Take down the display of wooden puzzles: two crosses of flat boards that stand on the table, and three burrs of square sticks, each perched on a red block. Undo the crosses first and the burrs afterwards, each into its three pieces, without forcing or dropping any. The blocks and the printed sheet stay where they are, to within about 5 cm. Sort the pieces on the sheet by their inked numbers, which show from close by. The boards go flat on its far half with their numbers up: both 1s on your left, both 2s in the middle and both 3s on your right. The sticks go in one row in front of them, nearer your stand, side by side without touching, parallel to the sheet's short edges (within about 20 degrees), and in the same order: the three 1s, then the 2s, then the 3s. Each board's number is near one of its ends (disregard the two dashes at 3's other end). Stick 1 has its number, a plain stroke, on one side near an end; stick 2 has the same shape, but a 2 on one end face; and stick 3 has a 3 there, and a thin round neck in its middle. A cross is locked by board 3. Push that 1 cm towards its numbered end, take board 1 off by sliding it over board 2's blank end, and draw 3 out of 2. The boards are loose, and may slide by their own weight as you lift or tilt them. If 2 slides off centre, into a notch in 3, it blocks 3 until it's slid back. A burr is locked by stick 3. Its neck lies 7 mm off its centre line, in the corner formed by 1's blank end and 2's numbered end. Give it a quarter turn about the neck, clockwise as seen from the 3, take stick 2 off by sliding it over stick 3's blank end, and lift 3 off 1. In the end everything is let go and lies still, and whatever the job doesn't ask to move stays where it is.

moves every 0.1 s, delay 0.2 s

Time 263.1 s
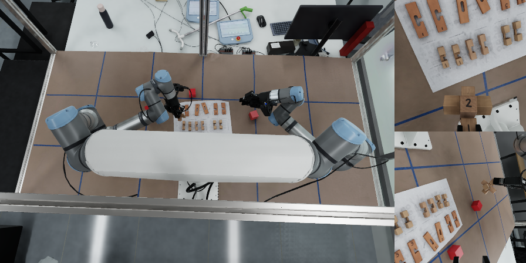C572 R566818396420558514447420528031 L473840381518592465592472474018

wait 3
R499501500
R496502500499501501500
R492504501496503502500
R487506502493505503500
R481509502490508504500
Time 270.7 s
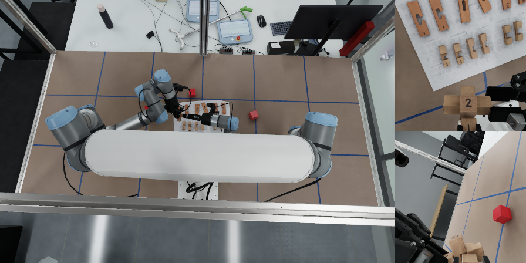C572 R482845385408529526535590525031 L473839381518592465593472474018

hold
R500499501500500501470
R500499501500501501470
R501499500500500500470
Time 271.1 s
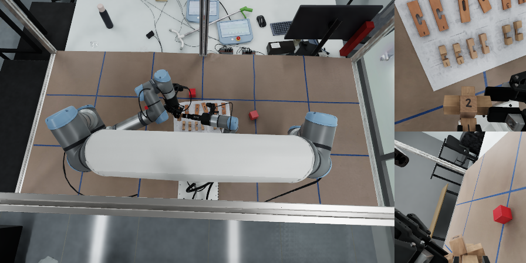C572 R482845385408529526535590525031 L473839381518592465593472474018

hold
R501500500500500500482
R501500500500500500483
R501500500500500500483
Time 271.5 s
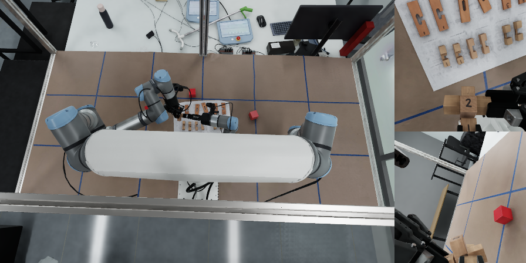C572 R482844385408529526535590525018 L473839381518592465593472474018

hold
R501500500506498498490
R500500500513496497490
R500500501519494496490
R500500501523493495490
R500500501524492494490
R500500501525492494490
R499500501519494495490
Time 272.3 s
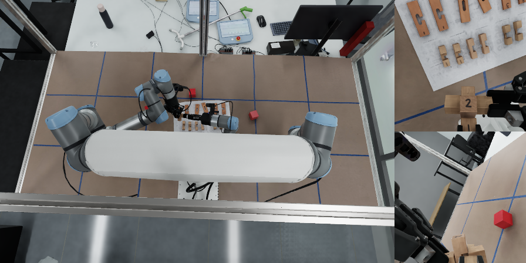C572 R482844385408528526537585538018 L473839381518592465593472474018

R499500501513496497490
R499500501508498498514
R500500500504499499513
R500500500502500500513
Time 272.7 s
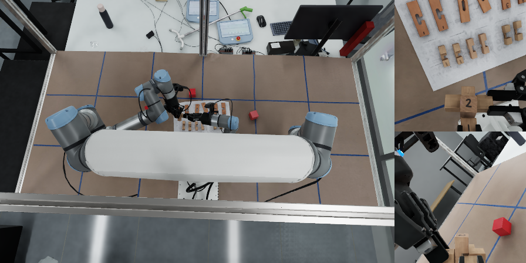C572 R482844385408529526538575553018 L473839381518592465592472474018

R500500500501500500513
R504499499500500500508
R507498498
R512497496
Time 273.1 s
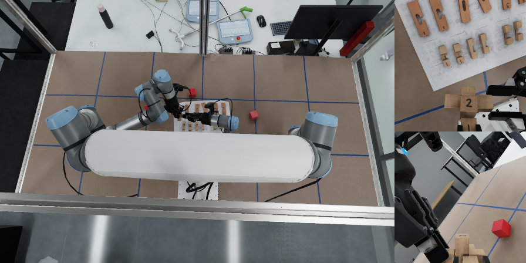C572 R482844385408528526538574556031 L473839381518592465593472474018

R515496496
R511499491500501501500
R507502487500503502500
R502504483500504503500
